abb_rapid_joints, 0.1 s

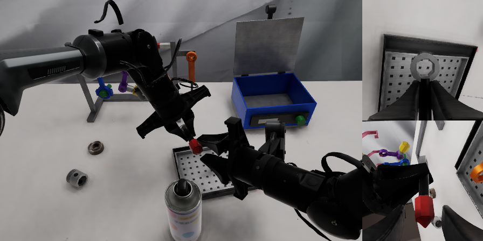R joints 31 102 -26 -18 -55 100, 322 -41 120, 64 71 -28, -26 -14 -95, 38. L joints -31 126 -103 -21 60 -44, 390 -2 99, 5 -36 -93, 38 -86 35, 13. Camera 16 -12 480, 73 4 -68, 1 -100 -5
T_ROB_R: MoveAbsJ [31.0,102.2,-26.5,-17.6,-55.3,99.8], vmax, fine, tool0;
T_ROB_R: g_MoveTo 38.2;
T_ROB_L: MoveAbsJ [-31.0,126.5,-102.5,-21.4,59.8,-43.6], vmax, fine, tool0;
T_ROB_L: g_MoveTo 12.9;

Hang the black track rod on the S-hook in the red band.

T_ROB_R: MoveAbsJ [23.9,97.1,-23.3,-26.0,-54.3,103.0], vmax, fine, tool0;
T_ROB_R: g_MoveTo 38.0;
T_ROB_L: g_MoveTo 0.0;
